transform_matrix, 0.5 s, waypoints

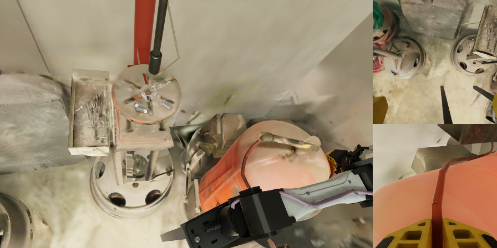R 18 -720 -112, 68 7 -73, -71 -14 -68, 9. L 280 278 316, 47 2 -88, 2 -100 -1, 94. Camera 48 -12 567, 33 -36 -87, -42 -88 21
right matrix: 0.150 -0.715 0.683 0.018 -0.987 -0.144 0.067 -0.720 0.050 -0.684 -0.727 -0.112; gripper: 0.009
left matrix: 0.884 0.020 0.468 0.280 0.015 -1.000 0.015 0.278 0.468 -0.007 -0.884 0.316; gripper: 0.094

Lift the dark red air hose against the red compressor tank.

right matrix: 0.107 -0.733 0.672 0.012 -0.990 -0.137 0.007 -0.717 0.087 -0.667 -0.740 -0.060; gripper: 0.000
left matrix: 0.884 0.020 0.468 0.280 0.015 -1.000 0.015 0.278 0.468 -0.006 -0.884 0.316
